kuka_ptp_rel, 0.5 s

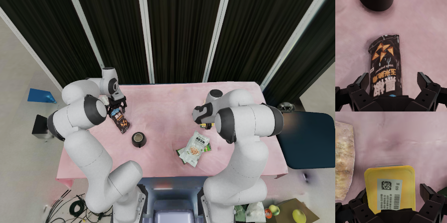R joints 3 16 1 -141 -1 157 50, 473 -217 35, -2 0 -100, -100 0 2, 85. L joints 42 32 -32 -110 21 111 93, 495 385 79, -42 -2 -91, -60 75 26, 85. Camera -148 16 1190, 52 2 -85, 3 -100 -1

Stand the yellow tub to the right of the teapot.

R: PTP_REL {A1 -0.18, A2 0.09, A3 0.18, A4 0.16, A5 0.34, A6 -0.26, A7 -0.19}
R: GRIP(50.4)
